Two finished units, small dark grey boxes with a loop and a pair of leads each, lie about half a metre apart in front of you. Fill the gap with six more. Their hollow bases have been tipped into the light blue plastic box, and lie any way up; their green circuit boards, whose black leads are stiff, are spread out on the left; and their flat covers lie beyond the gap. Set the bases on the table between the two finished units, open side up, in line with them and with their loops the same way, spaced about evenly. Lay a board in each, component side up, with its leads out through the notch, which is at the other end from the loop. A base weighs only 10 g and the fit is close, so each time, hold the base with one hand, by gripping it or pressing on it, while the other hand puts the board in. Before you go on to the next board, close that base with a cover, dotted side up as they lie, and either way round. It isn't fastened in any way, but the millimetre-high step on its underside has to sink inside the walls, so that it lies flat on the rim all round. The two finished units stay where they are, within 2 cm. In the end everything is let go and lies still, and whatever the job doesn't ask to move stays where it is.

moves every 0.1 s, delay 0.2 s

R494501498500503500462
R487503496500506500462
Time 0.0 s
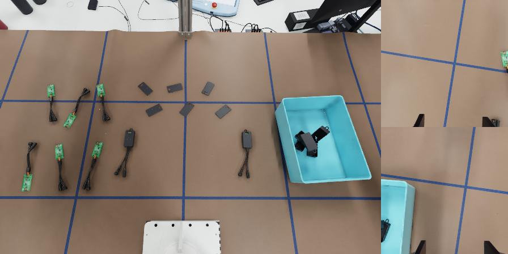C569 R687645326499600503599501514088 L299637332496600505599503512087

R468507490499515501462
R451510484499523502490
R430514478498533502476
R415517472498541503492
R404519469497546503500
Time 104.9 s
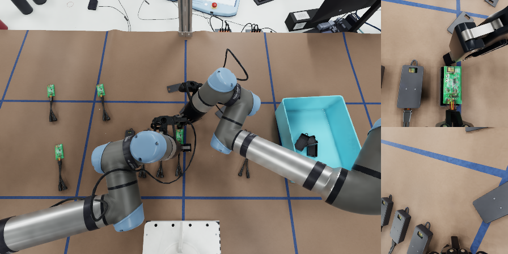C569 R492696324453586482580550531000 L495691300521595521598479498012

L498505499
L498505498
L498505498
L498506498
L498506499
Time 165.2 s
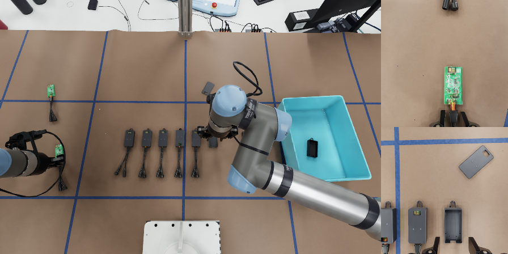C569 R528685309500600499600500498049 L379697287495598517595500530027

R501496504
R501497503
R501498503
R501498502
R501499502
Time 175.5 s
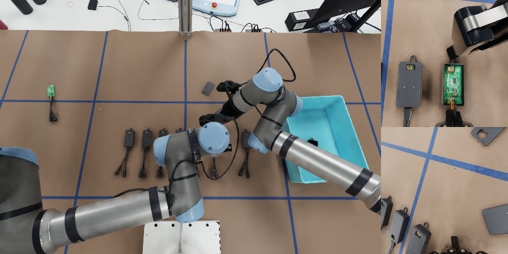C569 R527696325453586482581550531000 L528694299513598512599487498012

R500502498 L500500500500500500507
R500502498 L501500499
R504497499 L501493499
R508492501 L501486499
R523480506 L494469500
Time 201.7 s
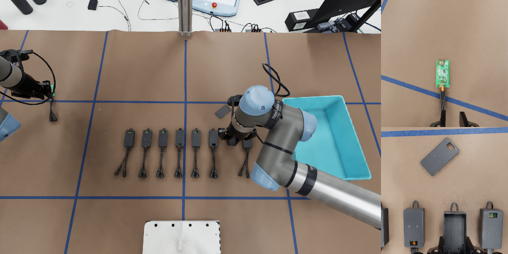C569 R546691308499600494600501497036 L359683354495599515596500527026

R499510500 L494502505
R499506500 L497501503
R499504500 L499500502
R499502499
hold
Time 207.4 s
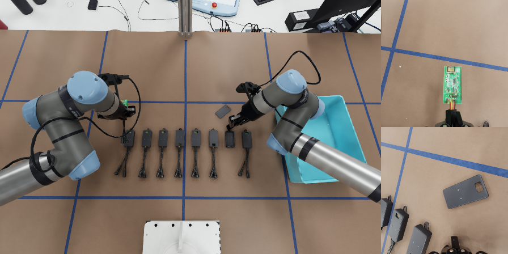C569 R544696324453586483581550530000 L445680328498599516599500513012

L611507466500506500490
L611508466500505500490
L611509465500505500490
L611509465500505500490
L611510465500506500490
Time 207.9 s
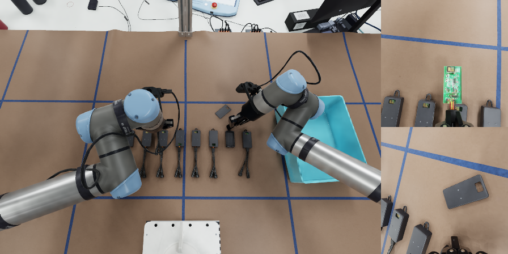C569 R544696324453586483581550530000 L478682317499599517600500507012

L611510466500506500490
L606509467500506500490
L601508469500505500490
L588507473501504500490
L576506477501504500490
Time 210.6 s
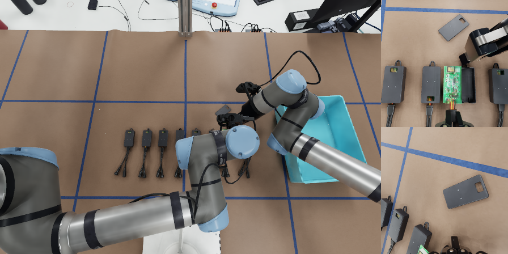C569 R544696324453586483581550530000 L539687299508598518600493496012

L515508500501500491490
L507509498500500494490
L502509498500500497490
L499508498
L498508497
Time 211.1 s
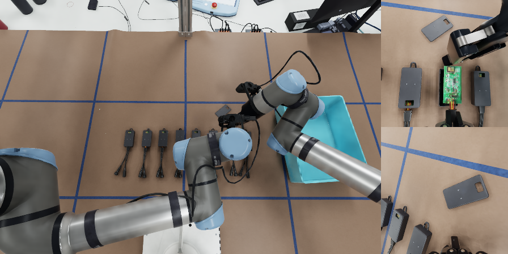C569 R544696324453586483581550530000 L546688300521596520598480496012

L497508497
L497507497
L497507497
L497507498
L497507498
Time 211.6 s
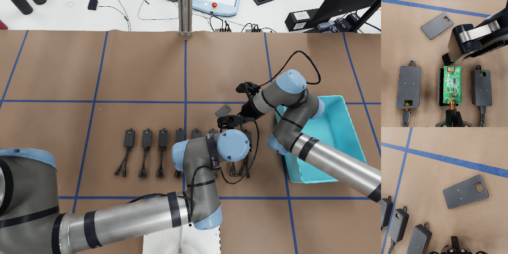C569 R544696324453586483581550530000 L546690299522596520598479496012

L496507498
L496506498
L496506498
L496506498
L497506498
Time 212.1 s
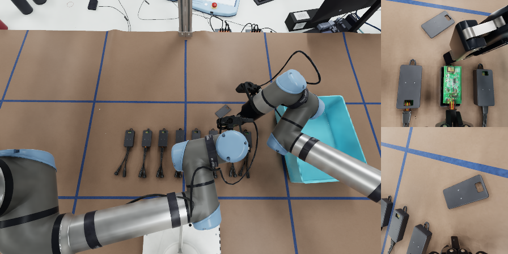C569 R544696324453586483581550530000 L546691299522596520598479496012

L497506498
L497506498
L497506498497500500490
L498506498496500500490
L498505498494500501490
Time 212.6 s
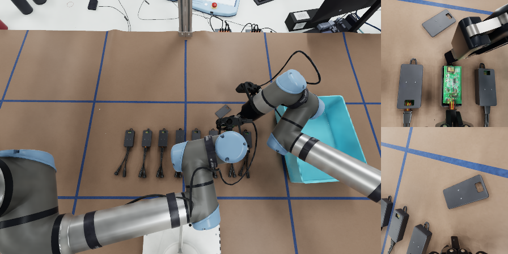C569 R544696324453586483581550530000 L546692299522596520598479496012

L498503501494500503490
L500501501495500506490
L500501501495500510490
L500501501497500509490
L500500501498500507490
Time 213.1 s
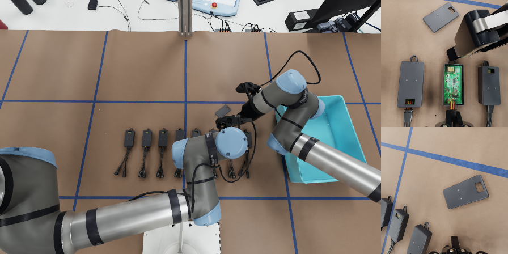C569 R544696324453586483581550530000 L545693298520597515598481497012

L499500501499500504490
hold
hold
hold
hold
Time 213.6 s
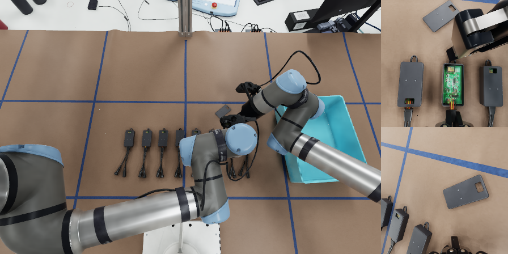C569 R544696324453586483581550530000 L546693298513598513599487498012

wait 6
L500500500500500501514
L500500500500500500514
L500500500500500500514
L500500500500500500514
L501500500500500500507
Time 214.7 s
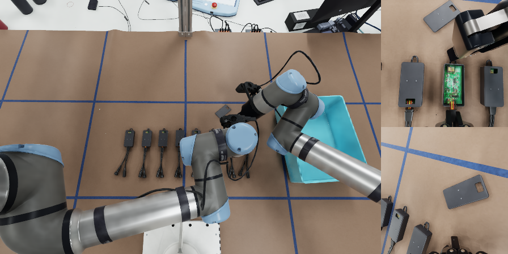C569 R544696324453586483581550530000 L545693298513598513599488498015

hold
R504496502 L501494499
R508491503 L501486499
R521477509 L494469500
R534463515 L487452500
R538452523498510494500 L459456503499501501500
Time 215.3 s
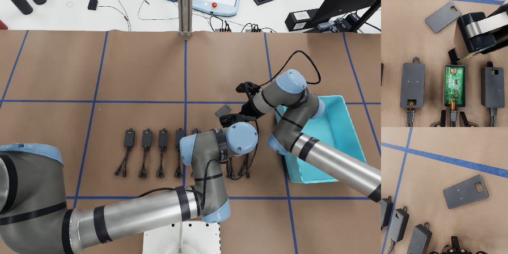C569 R545696324453586483581550530000 L545692299512598513599488498026

R538446528495519489500 L433463505498501502500
R516458528492535480500 L412472508497501502500
R495471526489548474500 L398480509497500503500
R476487523490558470500 L391484510497500503500
R463498521491564468500 L388486510497500503500
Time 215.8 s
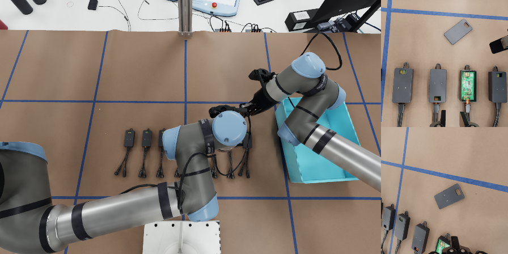C569 R553683330458590486588544516000 L532681301511599512599489497026

R458506516494564469500 L386487510496500503500
R458510515496562471500 L386487510496500502500
R463511512499555475500 L386487510496500502500
R467510510500548479500 L386487510497500502500
R475509507501536484500 L386487510497500503500
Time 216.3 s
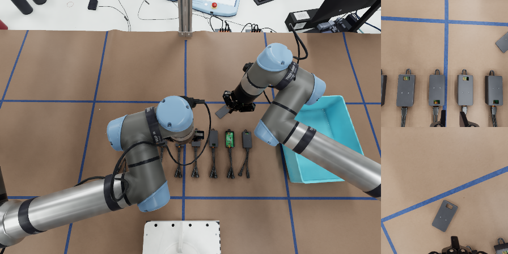C569 R543683337483598496588513454000 L498677305508599508600492498026

R481507505501527488500 L386487510497500503500
R488504503500517493500 L386487510497500503500
R493503502500510496500 L386487510497500503500
R496501501500505498500 L386487510496500503500
L386487510496500503500
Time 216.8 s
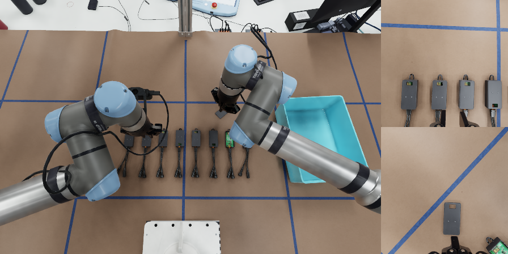C569 R536685339499600500567501425000 L464673309505600505600495498026

L392487510497500502500
L398488509497500502500
L412489508
L424491506498500501500
L443493504
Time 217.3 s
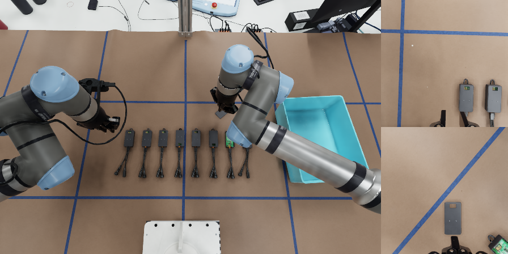C569 R536685340500600500564500423000 L430670313501600502600499499026

L458495503
L474496501
L486497500
L493498500
L498499499
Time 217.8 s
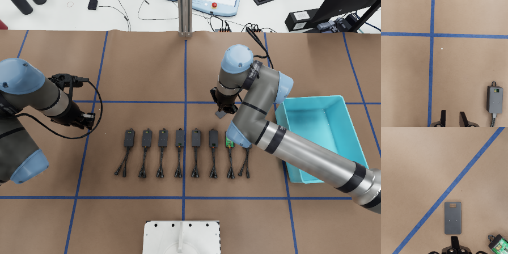C569 R535685340500600500564500423000 L413668315500600500600500499026

hold
hold
hold
hold
R503504502500500500540
R506507504500500500540
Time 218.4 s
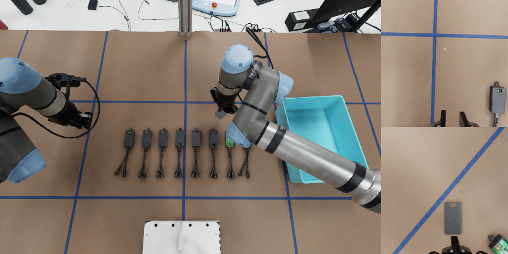C569 R535685340500600500564500423001 L412668315500600500600500499026

R512517508500500500540
R517525512500500500540
R516529511500500500529
R513530509500500500514
R509525506
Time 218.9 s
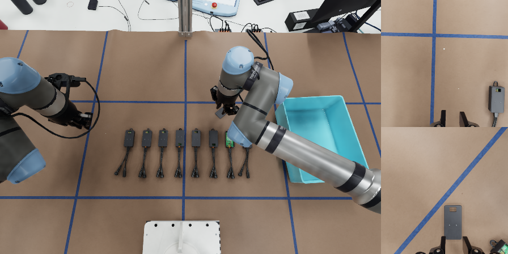C569 R537689341500600500564500423036 L412668315501600500600499499026

R505520504
R503515502
R501511501
R500507501
R500504500
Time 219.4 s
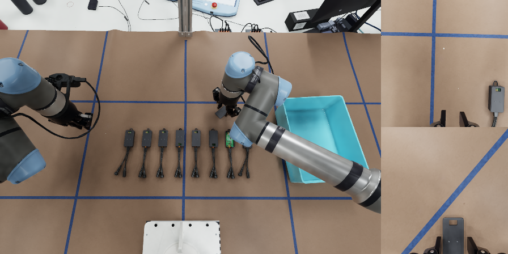C569 R540696343500600500564500423045 L412668315501600500600499499026

R500502500
hold
hold
hold
R500501500500500500460
R500501500500500500460
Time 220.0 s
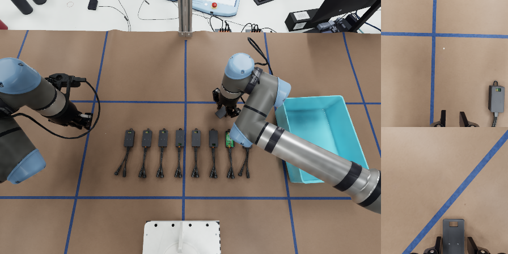C569 R540697343500600500564500424045 L412668315501600500600499499026

R500501500500500500460
hold
R500500500500500500467
R500500500500500500467
R500500500500500500467
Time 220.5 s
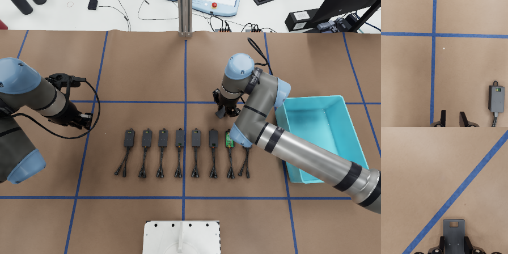C569 R540697343500600500564500424034 L412668315501600500600499499026

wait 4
R500494500
R500489500
R501475497500498500490
R503462494500496500490
R514462474500483500490
R523466454500470500490
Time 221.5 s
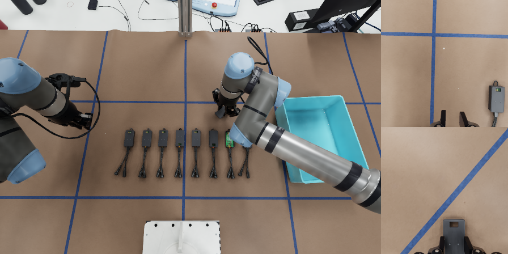C569 R540695342500600500565500424034 L412668315501600500600499499026

R531477436500458500490
R536487423500450500490
R535497422500449499490
R534504425500451500490
R530507435500457500490
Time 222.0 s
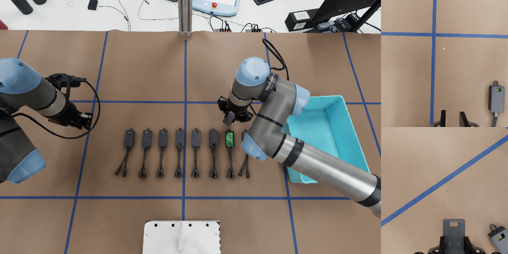C569 R546686329500600500585500448034 L412668315501600500600499499026

R526508445500463500490
R519507459500472500490
R514505470500480500490
R509503481500487500490
R505502489500493500490
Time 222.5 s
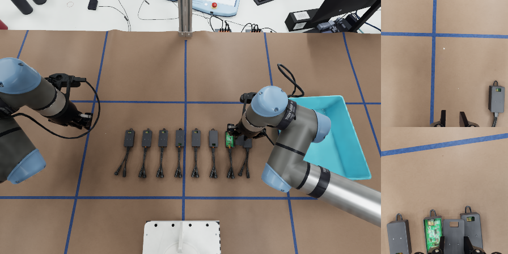C569 R554688310500600500599500488034 L412668315501600500600499499026

R503501494500496500490
R501500497
hold
hold
hold
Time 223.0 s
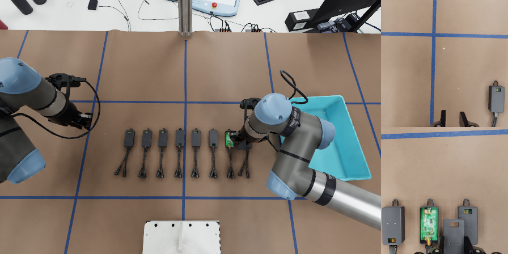C569 R556689306500600500600500496034 L412668315501600500600499499026

hold
R497501501
R493502503
R482504507
R473506511
R469507513
R468508513
R475508510
R483509507
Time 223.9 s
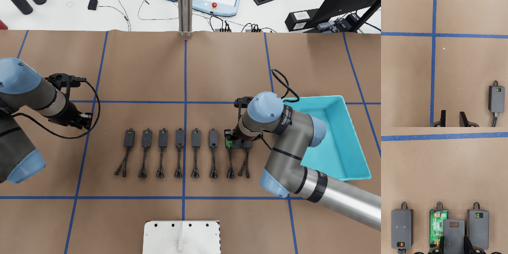C569 R550690308500600500600500497034 L412668315501600500600499499026

R490508504
R494507503
R497505502
R498503501
R499502501
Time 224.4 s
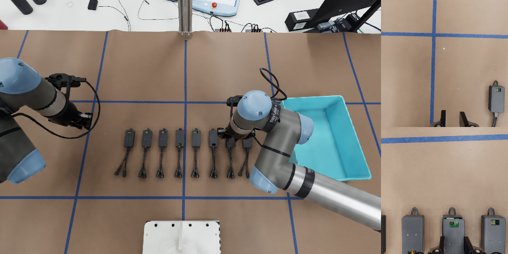C569 R546692310500600500600500497034 L412668315501600500600499499026

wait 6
R499501500
R500502500
R500502500
hold
hold
hold
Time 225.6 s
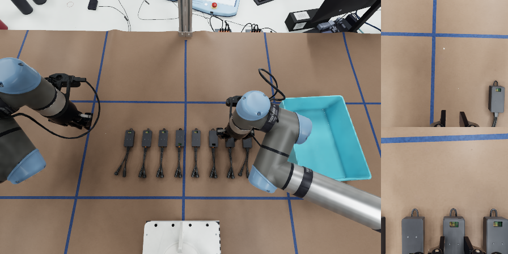C569 R545693311500600500600500497034 L412668315501600500600499499026

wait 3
R500500500500501500514
R500500500500501500510
R500500500500501500510
R500500500500501500510
R500502500500500500507
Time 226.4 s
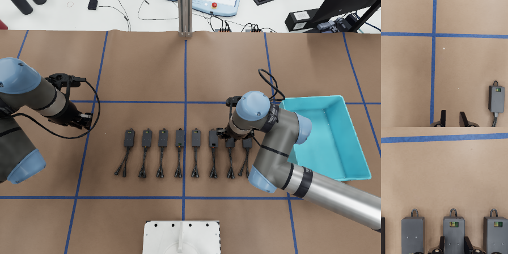C569 R545694311500600500600500496035 L412668315501600500600499499026

R500505500
R500506500
R500506500
R502505500
R503503500
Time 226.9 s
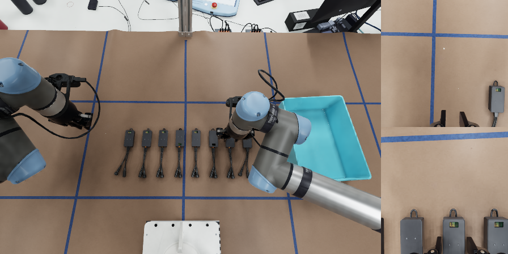C569 R545695311500600500600500496044 L412668315501600500600499499026

R504502500
R505501500
R505501500
R505500500
R504500500
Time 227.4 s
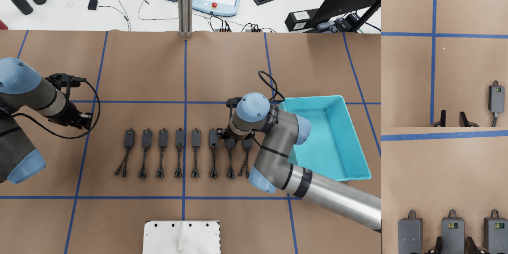C569 R546696310500600500600500496044 L412668315501600500600499499026

R503499500
R500498501
R497498501
R496491501
R496484501
R498480489
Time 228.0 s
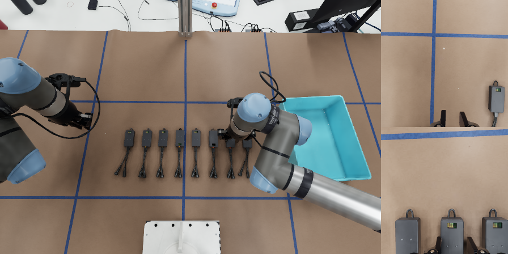C569 R546696310500600500600500496044 L412668315501600500600499499026

R501478478
R503482474
R505488473
R504493480
R503496487
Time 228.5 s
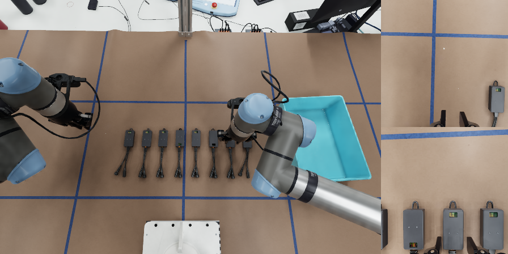C569 R546690307500600500600500496044 L412668315501600500600499499026

R502498493
R501499497
hold
hold
hold
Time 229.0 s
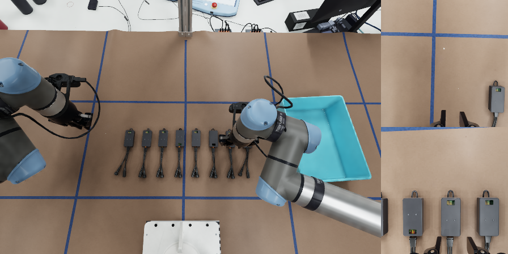C569 R546689302500600500600500496044 L412668315501600500600499499026

hold
R500494501500500500517
R500487501500500500517
R511471504500500500517
R522457507500500500517
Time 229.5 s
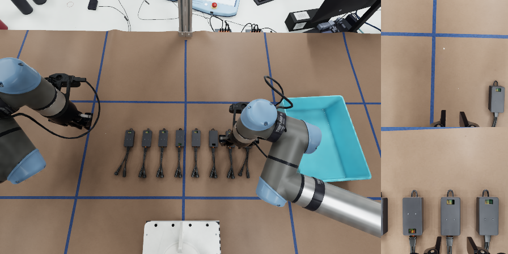C569 R546689302500600500600500496044 L412668315501600500600499499026

R545448512
R564442516
R578440519500499500500
R586439521
R586441521
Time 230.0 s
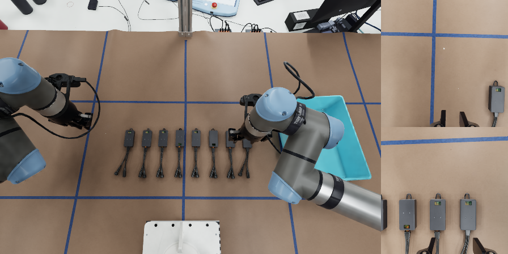C569 R555677305500600500600500496061 L412668315501600500600499499026

R583444520500498500500
R573452517
R563458515
R548468511
R535476508
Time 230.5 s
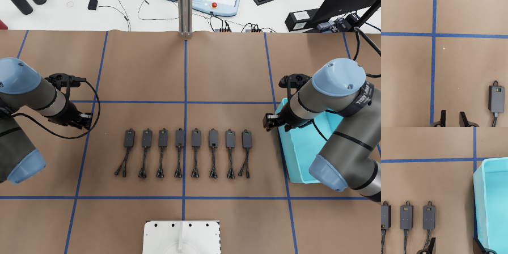C569 R580660310500600500600499498061 L412668315501600500600499499026

R522485505
R513491503
R507495502
R504497501
R502498501
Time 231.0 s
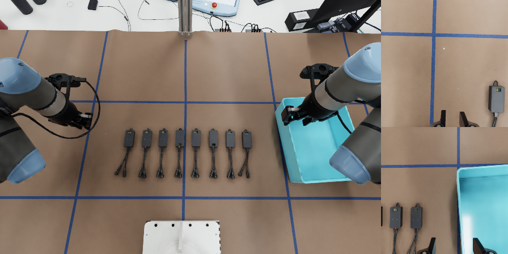C569 R590653313500600500600500499061 L412668315501600500600499499026

hold
hold
hold
hold
hold
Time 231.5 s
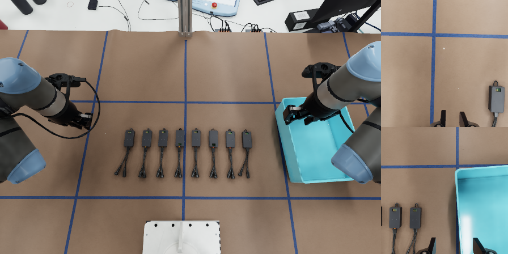C569 R591653313500600500600500499061 L412668315501600500600499499026

hold
hold
hold
hold
hold
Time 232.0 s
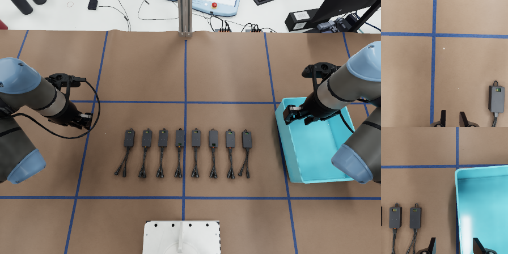C569 R591653313500600500600500498061 L412668315501600500600499499026

hold
hold
hold
hold
hold
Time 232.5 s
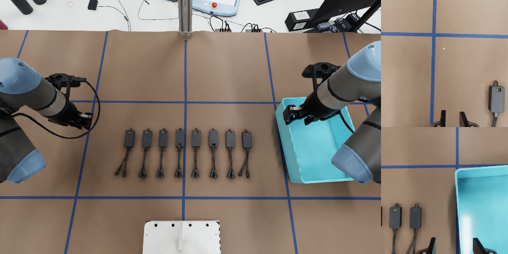C569 R591653313500600500600500498061 L412668315501600500600499499026

done
